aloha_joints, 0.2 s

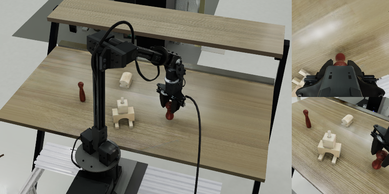R joints -24 4 30 1 55 1, 248 -115 67, -2 0 -100, -45 -89 1, 27. Camera -591 -293 839, 73 22 -65, 28 -96 0
[-0.415, 0.068, 0.530, 0.009, 0.964, 0.022, 0.53]

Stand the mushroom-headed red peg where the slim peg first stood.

[-0.440, 0.087, 0.542, 0.012, 0.933, 0.009, 0.27]
